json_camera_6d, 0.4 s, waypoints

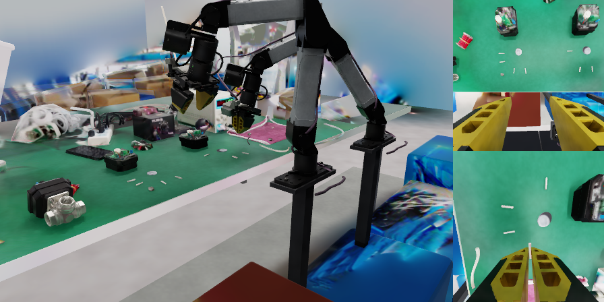R 45 -72 1320, -26 95 18, -76 -31 57, 3. L -94 -116 1013, -25 81 53, 67 -24 70, 57. Camera 407, 0 -95 -30
{"right": {"position": [0.045, -0.072, 1.320], "rotation": [-0.601, -0.014, -0.799, -0.756, -0.314, 0.574], "gripper": 0.003}, "left": {"position": [-0.094, -0.116, 1.013], "rotation": [-0.693, -0.533, 0.485, 0.674, -0.242, 0.697], "gripper": 0.057}}

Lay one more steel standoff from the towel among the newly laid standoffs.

{"right": {"position": [-0.001, -0.033, 1.279], "rotation": [-0.579, 0.009, -0.815, -0.770, -0.337, 0.542], "gripper": 0.000}, "left": {"position": [-0.094, -0.115, 1.013], "rotation": [-0.694, -0.532, 0.486, 0.674, -0.243, 0.697], "gripper": 0.057}}
